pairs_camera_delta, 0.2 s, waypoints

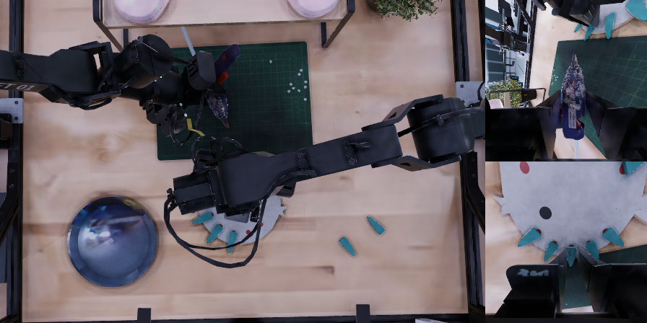R 6 13 823, 2 -8 100, -98 -20 1, 14. L -53 -116 778, 76 7 65, -63 33 70, 33. Camera 844, 0 -6 -100

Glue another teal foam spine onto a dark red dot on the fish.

R: position x=-1 y=+0 z=+1 rotation rx=+0.3 ry=+0.1 rz=+0.0 grip=+15 | L: grip=-33
